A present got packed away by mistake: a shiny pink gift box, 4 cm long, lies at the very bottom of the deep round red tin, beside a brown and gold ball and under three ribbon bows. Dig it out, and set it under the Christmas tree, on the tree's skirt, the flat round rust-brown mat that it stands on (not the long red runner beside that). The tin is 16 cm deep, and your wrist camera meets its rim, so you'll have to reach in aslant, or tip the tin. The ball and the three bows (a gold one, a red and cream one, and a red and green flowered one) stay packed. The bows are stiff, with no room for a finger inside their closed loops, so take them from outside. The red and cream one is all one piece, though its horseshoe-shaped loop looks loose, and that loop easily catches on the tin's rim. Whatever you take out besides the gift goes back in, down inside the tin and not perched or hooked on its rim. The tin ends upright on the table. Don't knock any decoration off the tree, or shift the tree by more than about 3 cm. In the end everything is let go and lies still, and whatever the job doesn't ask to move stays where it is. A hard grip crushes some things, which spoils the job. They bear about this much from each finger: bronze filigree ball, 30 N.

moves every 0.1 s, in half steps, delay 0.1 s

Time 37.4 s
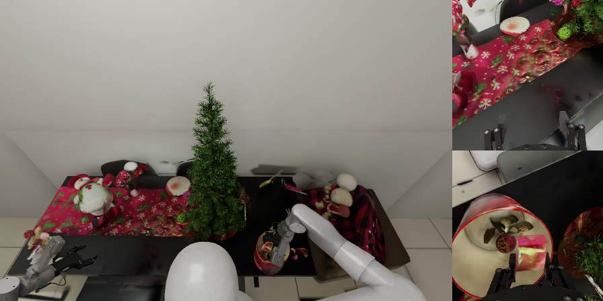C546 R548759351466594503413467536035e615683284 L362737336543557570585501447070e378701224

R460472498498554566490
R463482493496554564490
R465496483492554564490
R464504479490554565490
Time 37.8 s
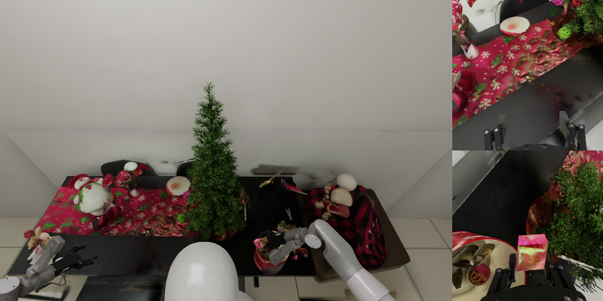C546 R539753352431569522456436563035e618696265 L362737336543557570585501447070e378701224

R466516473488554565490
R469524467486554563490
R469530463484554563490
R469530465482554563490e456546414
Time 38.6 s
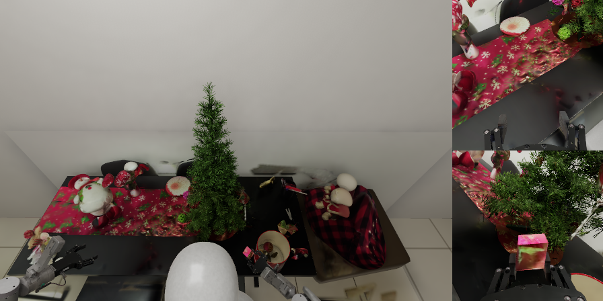C546 R525765341435514575566462564035e603718230 L362737336543557570585501447070e378701224

R443552533469544533490
R439558549464536523490
R444552565465526513490
R445550571465518505490
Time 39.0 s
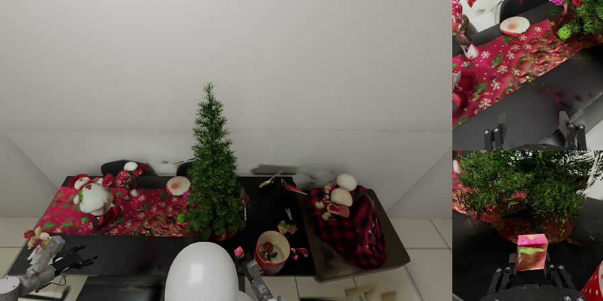C546 R514779347456526586588492547035e586737226 L362737336543557570585501447070e378701224

R460530563476510500490
R470512547486504501490
R486502527494502501490
R495494512
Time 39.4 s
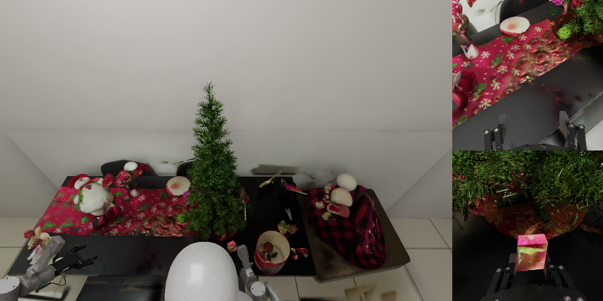C546 R507787356462541583591500542035e575751233 L362737336543557570585501447070e378701224

R500496504
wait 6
R490520523504502500490
R480540544508504503490
R470556568510506505490
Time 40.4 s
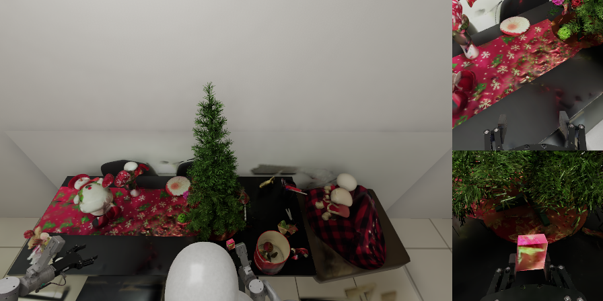C546 R506789360462539584591500541035e572754237 L362737336543557570585501447070e378701224

R464562583512508505490
R464548589510506503490
R464536589506502503490
R474522568
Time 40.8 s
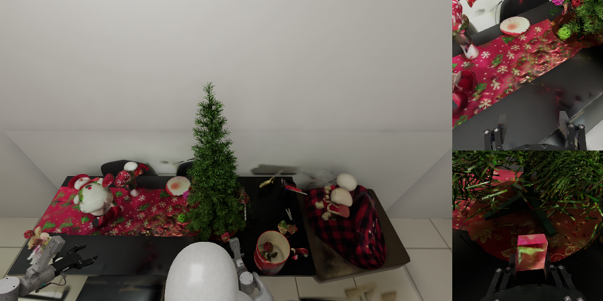C546 R499801376465533588593500537035e562762248 L362737336543557570585501447070e378701224

R482516543
R490510519502500500519
R495502508502500500519
R498500502500500500516
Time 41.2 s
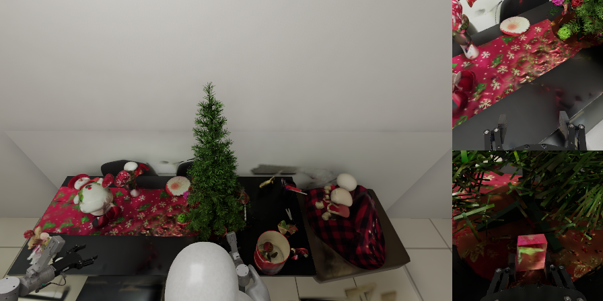C546 R496804383465531588593500537042e558765256 L362737336543557570585501447070e378701224

hold
hold
hold
R511492469
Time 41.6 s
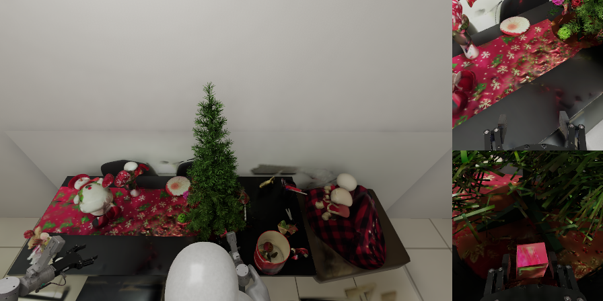C546 R496804384465531588593500537052e558765255 L362737336543557570585501447070e378701224

R522484440
R531482406498490496500
R532478390497482492500
R518480387495464484500
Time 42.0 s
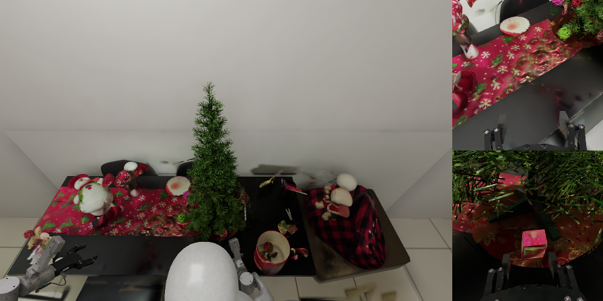C546 R499799371461531587591499541052e566760247 L362737336543557570585501447070e378701224

R504482390496450478500
R509472402496444476506
R510466409494442477506
R522446434491448483505
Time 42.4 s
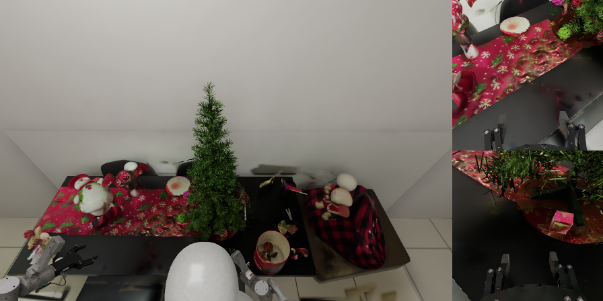C546 R500793350438540567570490571055e587748242 L362737336543557570585501447070e378701224

R532434453489454487500
R551412495486468495500
R564400526484480503500
R571400555484494505500
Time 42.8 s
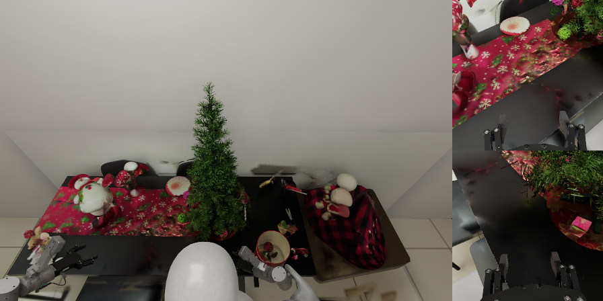C546 R507778342423548542547498588058e603734249 L362737336543557570585501447070e378701224

R576408571482506504500
R585424586482512500500e514494549
R592440595482516496500e513494559
R595462601485520489500
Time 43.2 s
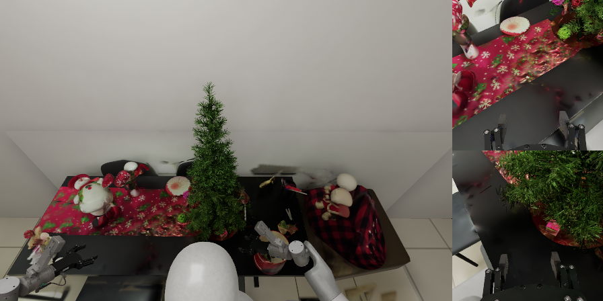C546 R522762355423553536550514585058e608730259 L362737336543557570585501447070e378701224

R597480601486522481500
R593498599484524476500
R589510598486524475500
R594520589489520471500
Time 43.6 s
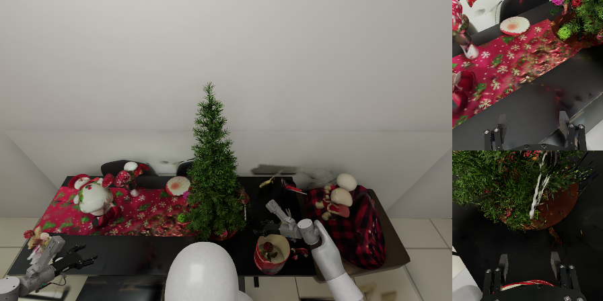C546 R542763374438568539565518574058e610727273 L362737336543557570585501447070e378701224

R597522579489516469500
R603528558487506469500
R609530542487498469500
R619532519489492469505
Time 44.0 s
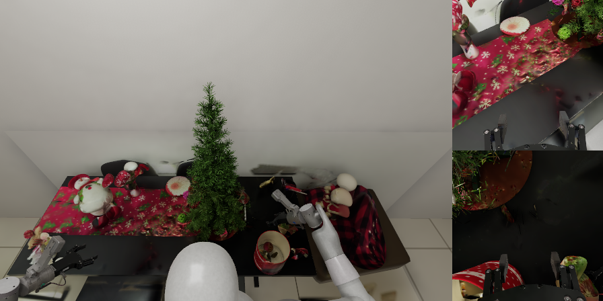C546 R562771387458584534573509567058e610722286 L362737336543557570585501447070e378701224

R616530501489484471505
R610532480488480473505
R599530469488476477500
R575522471491482485500
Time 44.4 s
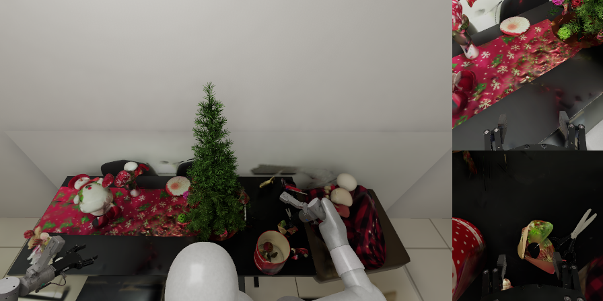C546 R584779385473594521564501577064e611714291 L362737336543557570585501447070e378701224

R552514481495488491500
R527506488497494494500e506480501
R511502495e504482500
R506494503
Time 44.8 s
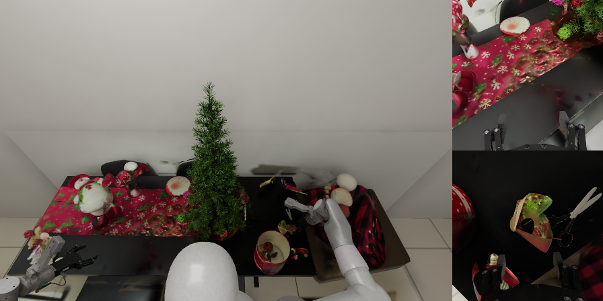C546 R593783381477596515558501582064e612711291 L362737336543557570585501447070e378701224

R504496502
hold
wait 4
R481508512499508492500
R463516527497516484500
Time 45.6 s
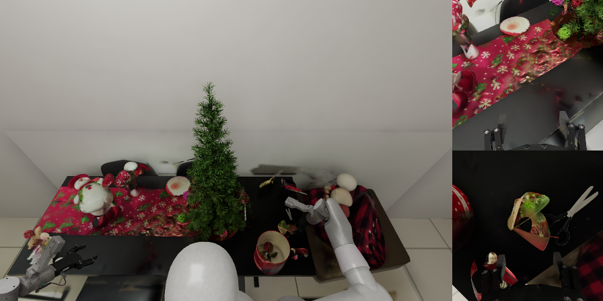C546 R594782381480597516560499580064e612711292 L362737336543557570585501447070e378701224

R436526540498518478506
R429532548498522474506
R438546541498514482500
R455556532499508490500
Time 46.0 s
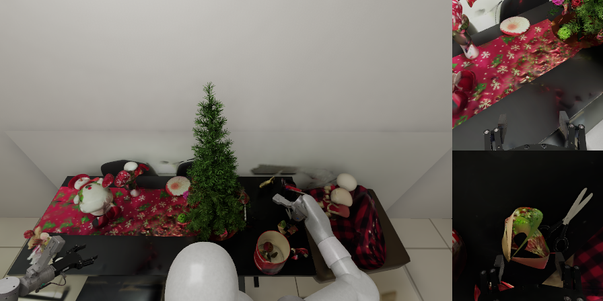C546 R585789389499599516571490570069e606716301 L362737336543557570585501447070e378701224

R480560518498506496500
R487560507e481522514
R496550504e487514507
R500542502
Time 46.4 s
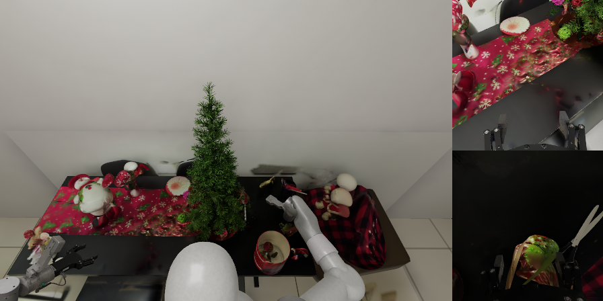C546 R581800392503599515573487568070e600721306 L362737336543557570585501447070e378701224

R496524502500500500460
R496510500500500500460
R496502502500498500460
R496502500500498500460
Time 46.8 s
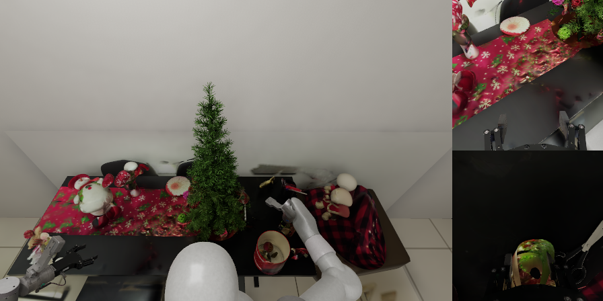C546 R581804393503599515572487568046e599723307 L362737336543557570585501447070e378701224

R496502500500500500460
R498500502500500500460
hold
hold
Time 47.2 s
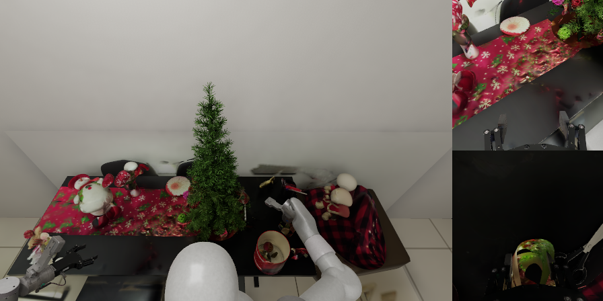C546 R581804393503599515572487568046e599723307 L362737336543557570585501447070e378701224

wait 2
R500472498500500502490
R500444496500498504490
R511416485507494515490
R519402470510490527490
R528400452511490533490
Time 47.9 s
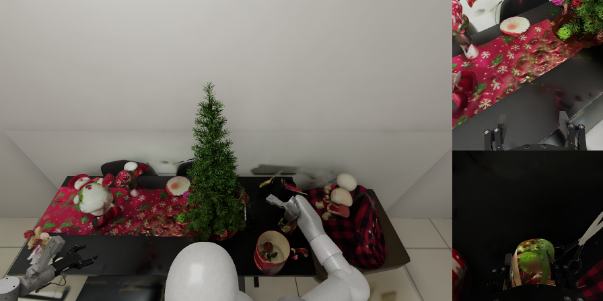C546 R579792390493598517570493571046e604718302 L362737336543557570585501447070e378701224

R525402444511490535490
R516404435509490531490
R508404432508492527490
R482408428503496514490
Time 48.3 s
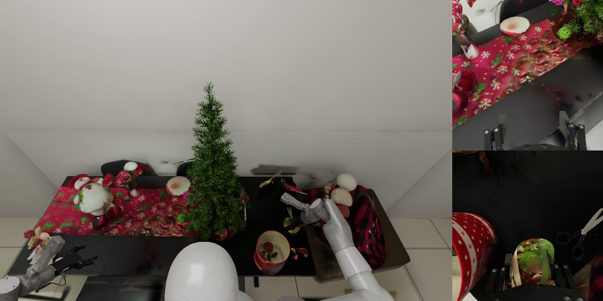C546 R580771379466591522564505577045e614708286 L362737336543557570585501447070e378701224

R463414424500500504490
R433432424498500502490
R420452425496502500490
R412478430495502508490
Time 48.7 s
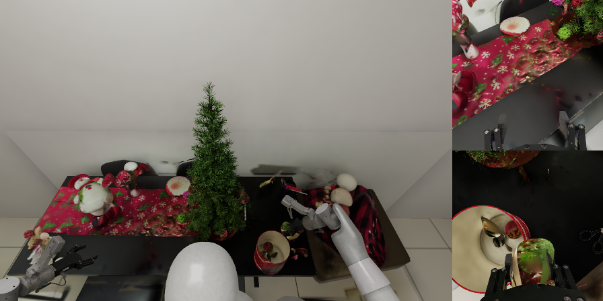C546 R569754364460589522563510577045e618697273 L362737336543557570585501447070e378701224

R415496436495502514490
R444510451495500510490
R465514467497500506490
R483508484
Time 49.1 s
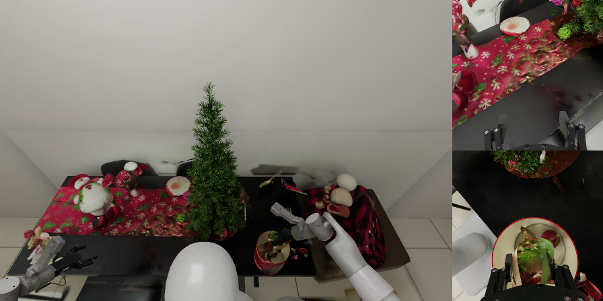C546 R553753353453586520563517576045e618692268 L362737336543557570585501447070e378701224

R497504494
hold
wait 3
R498532498494506501490
R494562495488514503490
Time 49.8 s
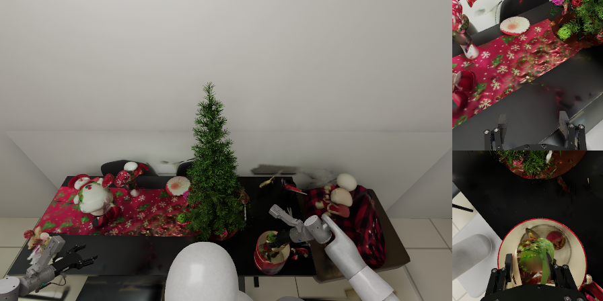C546 R552755352452586520564518575045e618692268 L362737336543557570585501447070e378701224

R491594493480520504490
R488614495476524504490
R494614497480524500490
R504604502484520497490
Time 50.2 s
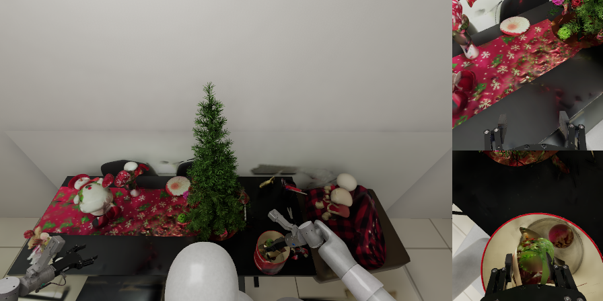C546 R551773352454587517574527561045e618698272 L362737336543557570585501447070e378701224

R504578500490510499490
R496556498
R496528498498500500514
R496510498498500500513
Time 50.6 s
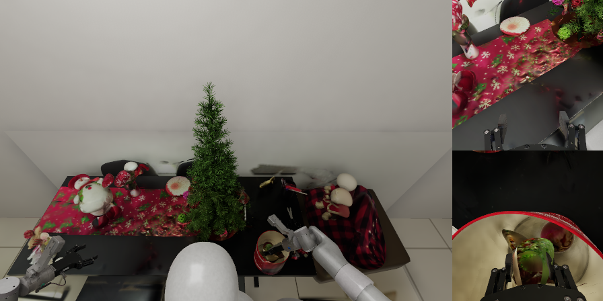C546 R552788353457589515579529554045e617704276 L362737336543557570585501447070e378701224

R498502500500500500511
hold
hold
hold
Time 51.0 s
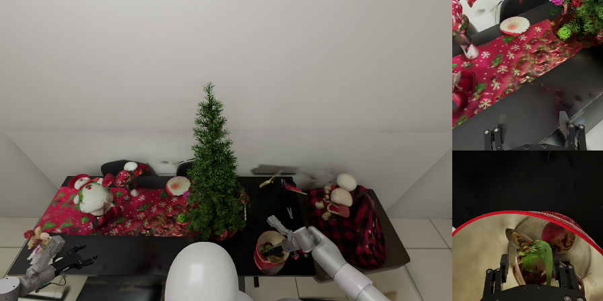C546 R552789353457589514579530554056e617705276 L362737336543557570585501447070e378701224

hold
hold
hold
R506472499
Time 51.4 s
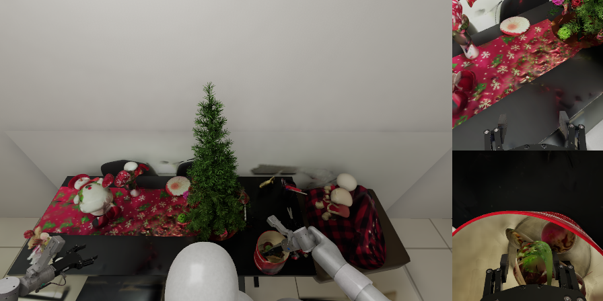C546 R552789353457589514579530554056e617704276 L362737336543557570585501447070e378701224

R512444495
R523422492513482489500
R528414484522466478500
R543416486525460472500
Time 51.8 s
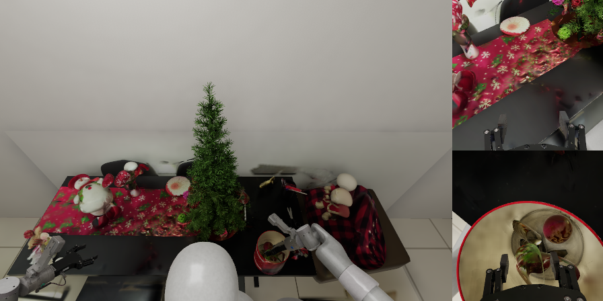C546 R555778350460590515574523563056e618698272 L362737336543557570585501447070e378701224

R557422489525456472500
R573432495523458472500
R585440498521460472500
R589450498516466475500
